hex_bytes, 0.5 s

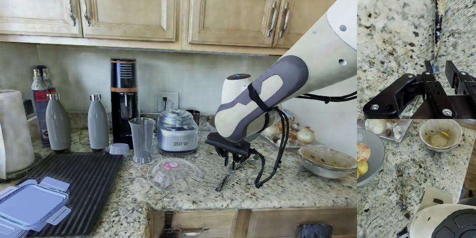R 214 382 626, 12 97 22, -83 -2 56, 26. Camera 451, 1 32 95, 100 -4 0

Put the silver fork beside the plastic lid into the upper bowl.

82081D7FD80A805806B3E
